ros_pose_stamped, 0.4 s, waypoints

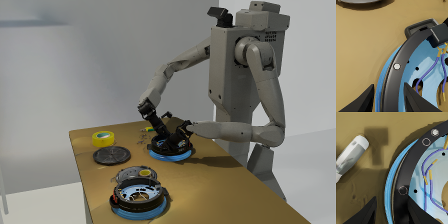R 430 -52 63, -57 6 -82, 12 99 -1, 35. L 511 129 54, 53 -44 -73, -64 -77 0, 36. Camera 1059 1696 882, -33 -88 -34, -94 35 0
right_pose: {position: {x: 0.4300, y: -0.0523, z: 0.0627}, orientation: {x: -0.059, y: -0.953, z: -0.013, w: 0.298}}
right_gripper: {position: 0.0346}
left_pose: {position: {x: 0.5111, y: 0.1289, z: 0.0545}, orientation: {x: 0.874, y: -0.313, z: 0.348, w: 0.127}}
left_gripper: {position: 0.0355}

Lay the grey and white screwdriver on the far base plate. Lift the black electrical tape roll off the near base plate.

right_pose: {position: {x: 0.4278, y: -0.0490, z: 0.0671}, orientation: {x: -0.061, y: -0.950, z: -0.020, w: 0.305}}
right_gripper: {position: 0.0356}
left_pose: {position: {x: 0.5123, y: 0.1287, z: 0.0607}, orientation: {x: 0.872, y: -0.315, z: 0.353, w: 0.129}}
left_gripper: {position: 0.0360}
